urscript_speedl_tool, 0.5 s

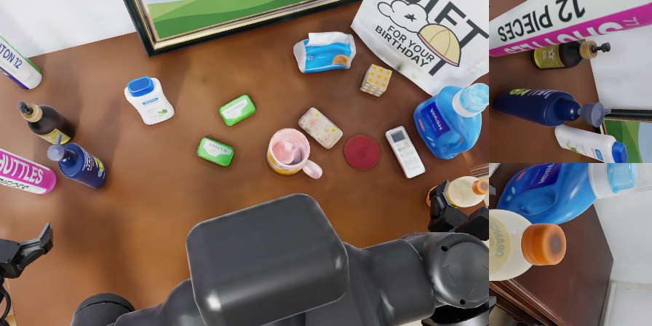R 483 921 120, 52 43 74, 82 0 -57, 89. L -442 855 67, 11 58 81, 99 0 -14, 107. Camera 1060, 0 98 21, 100 0 0

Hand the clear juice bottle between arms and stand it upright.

speedl(in_tool([0.002, 0.001, 0.018, 0.00, 0.00, 0.01]), a=5) # right
rq_move(202) # right
speedl(in_tool([0.000, 0.000, 0.000, 0.00, 0.00, 0.00]), a=5) # left
rq_move(0) # left
